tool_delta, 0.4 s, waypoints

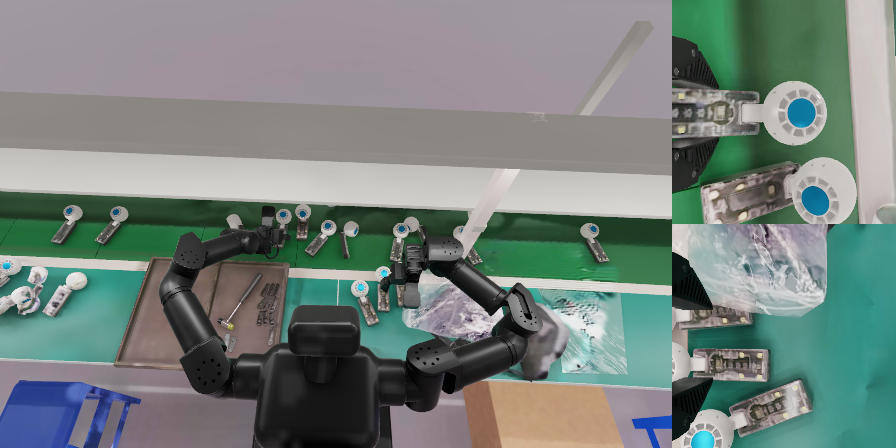R 237 1215 538, 0 100 9, -100 0 4, 61. L -205 1324 818, 7 84 53, 99 -1 -12, 43. Camera 1342, 2 83 55, 100 -2 0

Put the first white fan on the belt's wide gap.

R500500500500500500501 L497498503501500500484
